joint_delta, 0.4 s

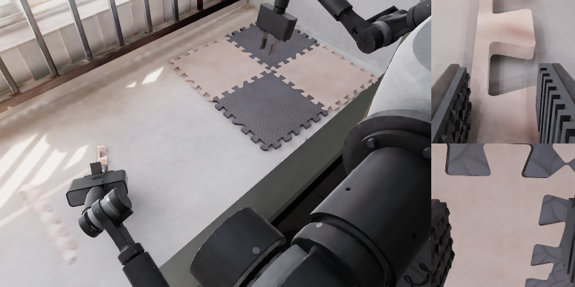R joints -47 77 94 -62 22 108 88, 651 -373 82, 0 25 -97, -100 5 1, 39. L joints -90 -89 95 -103 -28 48 31, 632 360 18, 77 -41 -50, -47 -88 0, 23. Camera -9 509 832, 47 -44 -77, -68 -73 0

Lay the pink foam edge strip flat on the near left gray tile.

R493500502494500496506499 L494496500462526537472490
